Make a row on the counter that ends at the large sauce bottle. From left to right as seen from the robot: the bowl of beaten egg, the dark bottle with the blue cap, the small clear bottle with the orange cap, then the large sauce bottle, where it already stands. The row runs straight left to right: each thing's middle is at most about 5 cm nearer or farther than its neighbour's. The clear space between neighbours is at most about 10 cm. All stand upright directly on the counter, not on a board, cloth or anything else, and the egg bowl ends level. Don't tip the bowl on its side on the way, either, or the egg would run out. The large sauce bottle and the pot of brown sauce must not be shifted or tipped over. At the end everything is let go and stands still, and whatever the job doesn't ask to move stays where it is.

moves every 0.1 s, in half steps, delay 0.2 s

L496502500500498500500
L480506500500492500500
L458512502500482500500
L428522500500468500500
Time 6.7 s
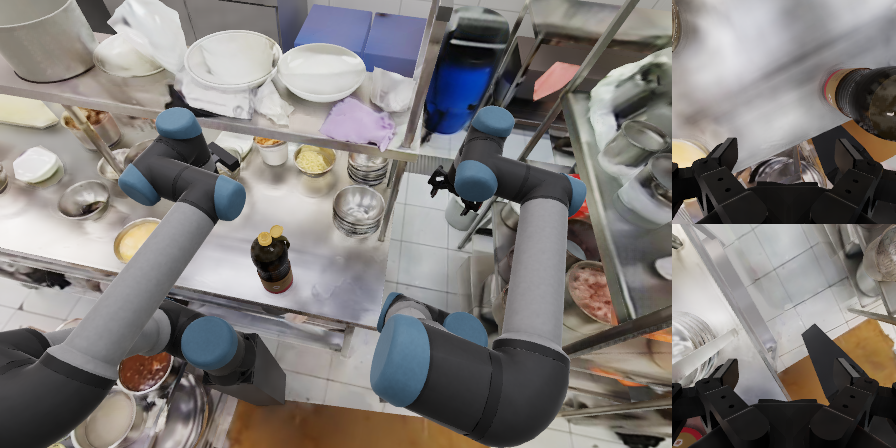C558 R581686382500600501577501436085 L425687376500600500578500438085

L398534495500456500500
L368544487498442499500
L341554475498430499500
L317562459498420499500
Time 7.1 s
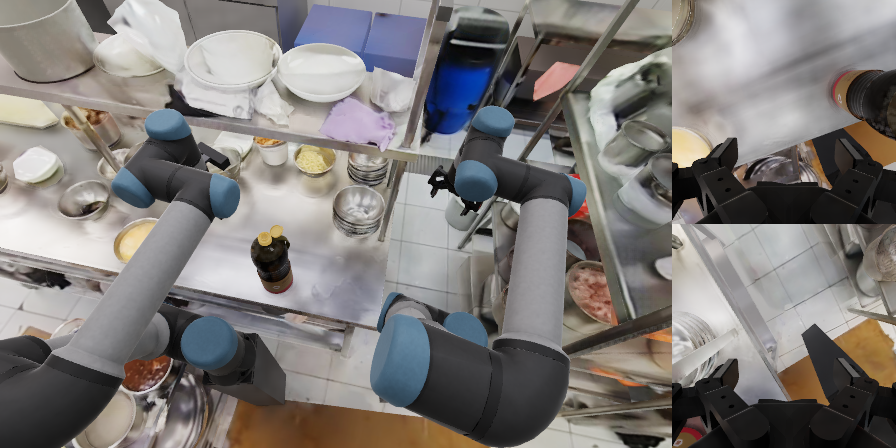C558 R581686382500600501577501436085 L417688377500600501585501447085

L298570438498410499500
L283574412498404499500
L277580385498396499500
L329564401498420499500
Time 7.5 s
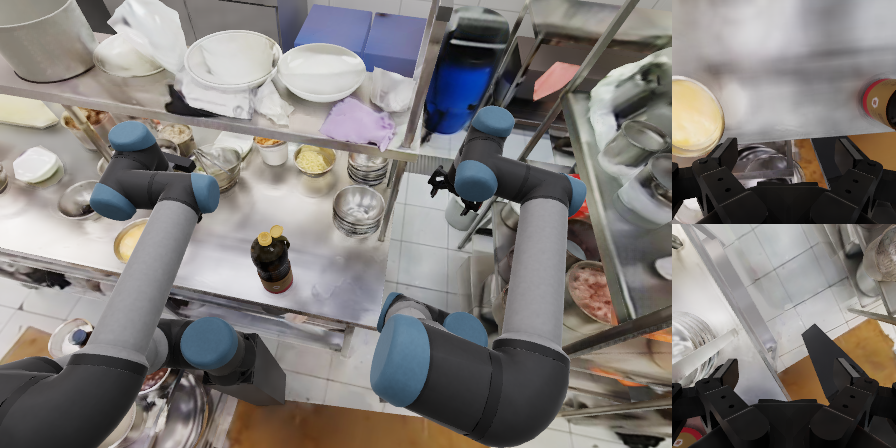C558 R581686382500600501577501436085 L397695373500600501597500475085

L332566378498416499500
L337568356498412499500
L332574324498402499500
L370560351498422499500
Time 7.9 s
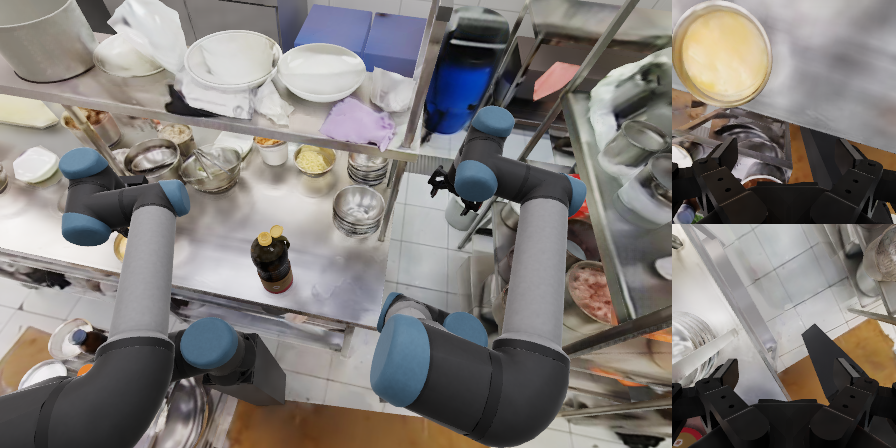C558 R581686382500600501577501436085 L373702361500600501599500513085

L377564330498416499500
L391566312498414499500
L398570287498406499500
L413574267498402499500
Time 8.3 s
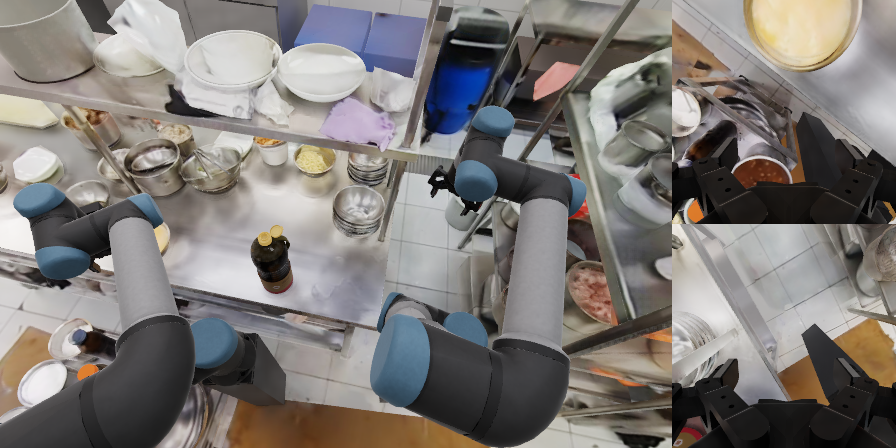C558 R581686382500600501577501436085 L355710343500600501588500547085

L440558315500424500500
L458556314500426500500
L473554319500430500500
L485554317499430497500
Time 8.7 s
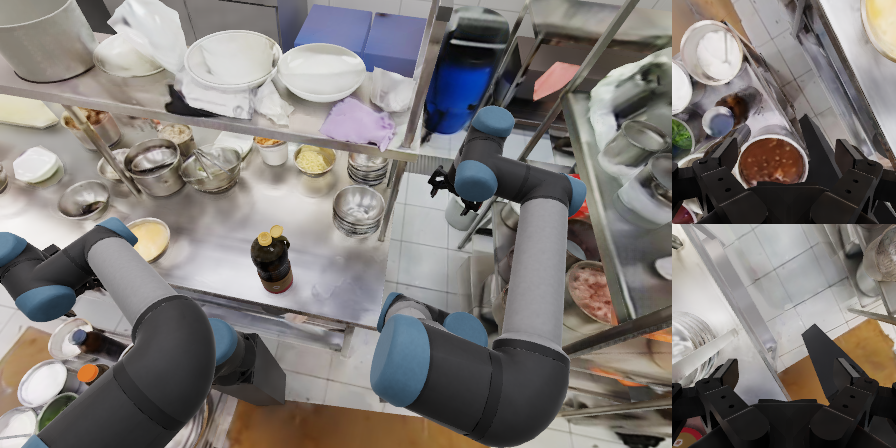C558 R581686382500600501577501436085 L344717318499600500565500576085

L496552322499432497500
L506546339499440497500
L513540368499450497500
L513530403501462498500
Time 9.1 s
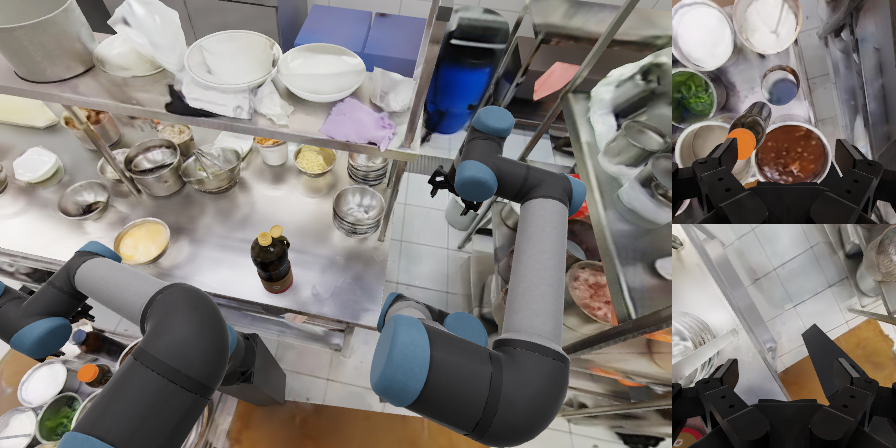C558 R581686382500600501577501436085 L341722297499600500541500591085

L512522437501476498500
L509516463501486498500
L509512480501492498500
L507508490
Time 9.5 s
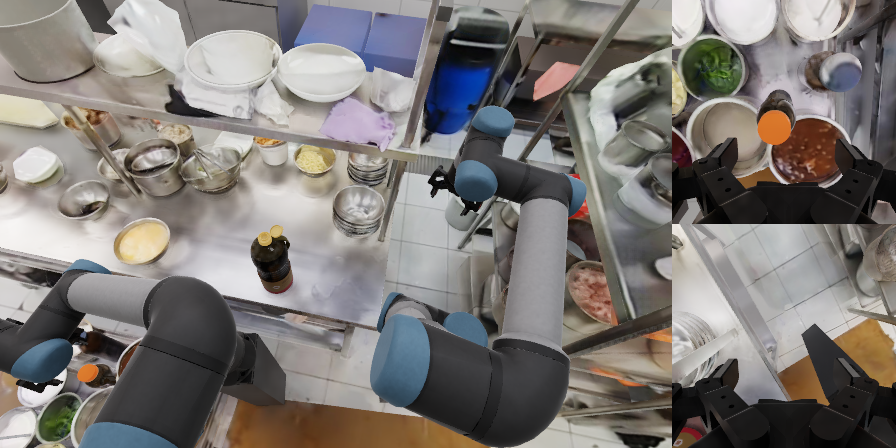C558 R581686382500600501577501436085 L341726285499600500525500597085

L507508494
L505506498
L504504500
hold
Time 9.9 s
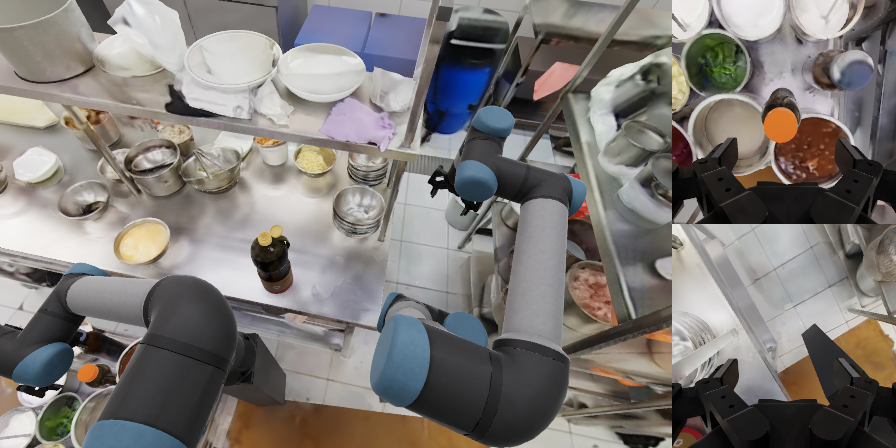C558 R581686382500600501577501436085 L342727283499600501522500597085

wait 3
L496520500
L489564495
L488606493
L489616489
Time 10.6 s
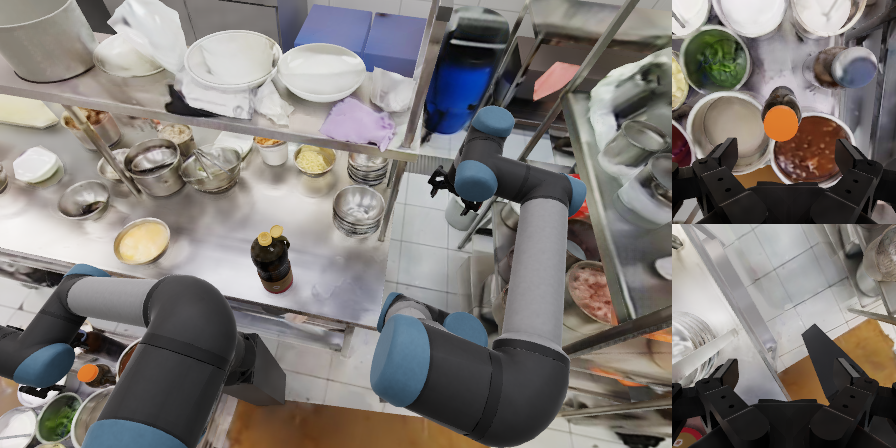C558 R581686382500600501577501436085 L342728283500600501522499598085

L493594491
L497562492
L500534496
L500516496
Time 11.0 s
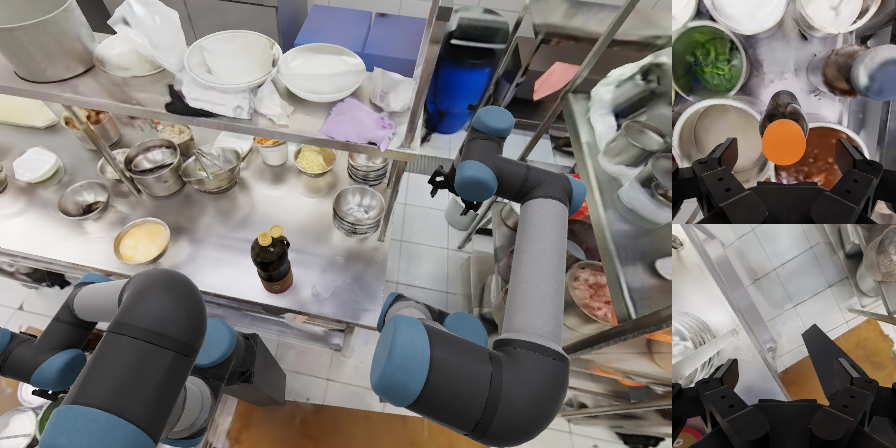C558 R581686382500600501577501436085 L341740282500600501522499598085

L499508497
hold
hold
hold
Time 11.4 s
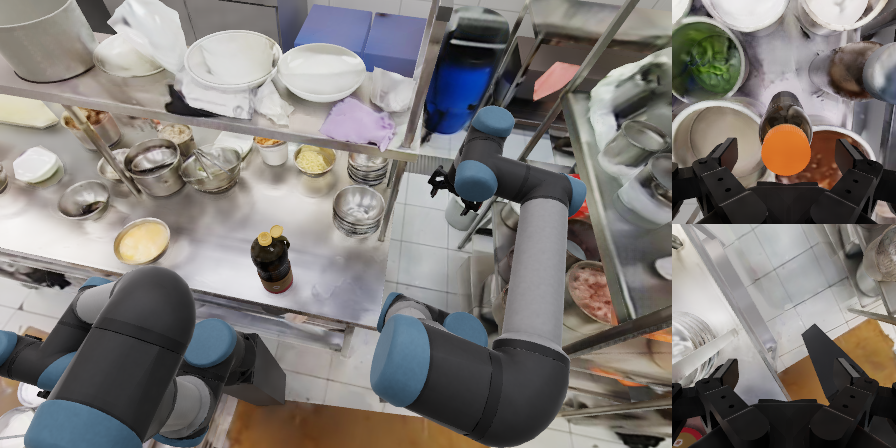C558 R581686382500600501577501436085 L341743281500600501522499598085

hold
hold
L500498500498500499460
L500500500500500500460
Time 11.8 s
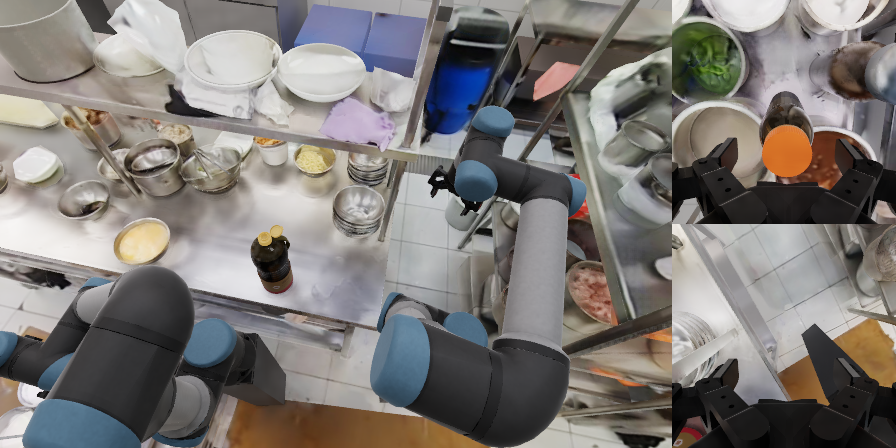C558 R581686382500600501577501436085 L341743281500600501522499598085

L500498500499500502460
hold
L499498502499500502460
L499500502500500500460
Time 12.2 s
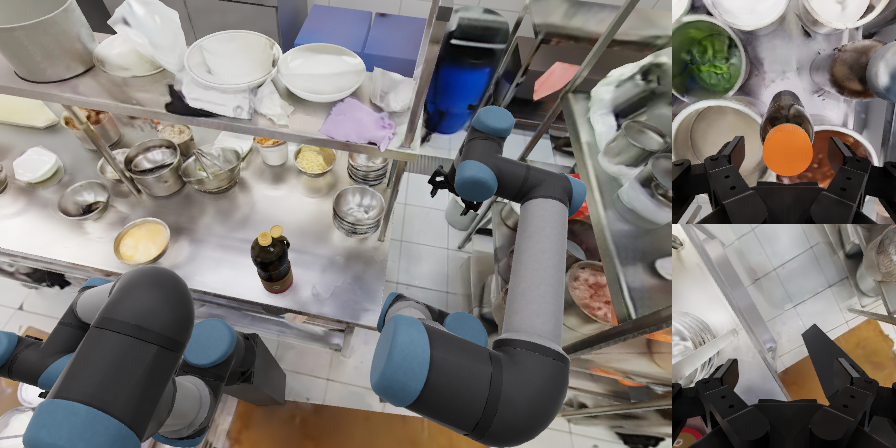C558 R581686382500600501577501436085 L341743281500600500522500598065

L499502502500500500460
L500502500500500500460
L502500501500500500460
L502500501500500500460
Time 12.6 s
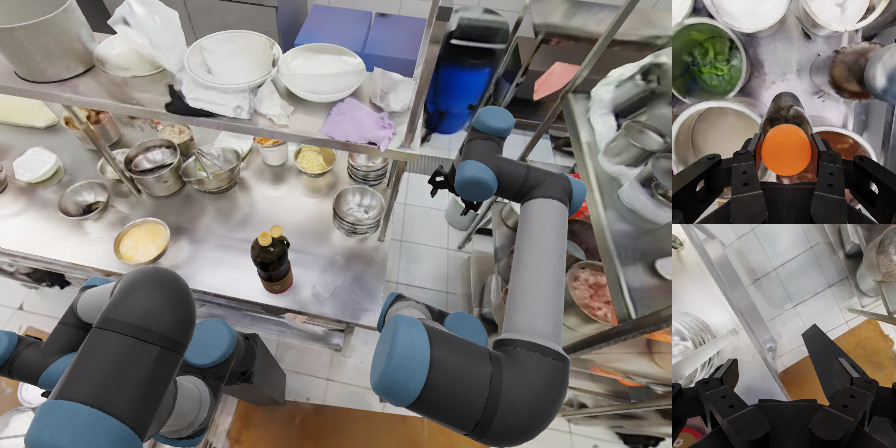C558 R581686382500600501577501436085 L341743281499600500522500598041

L502500501500500500460
hold
L499492502
L493472506
L486438512
L480396517500496500490
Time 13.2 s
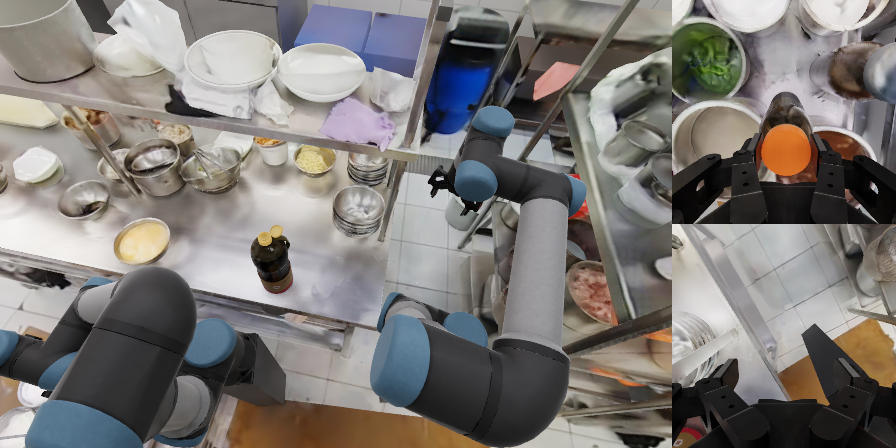C558 R581686382500600501577501436085 L341743281499600500522500598041

L480354522
L488320523500492500490
L502292520500492500490
L522278516500492500490
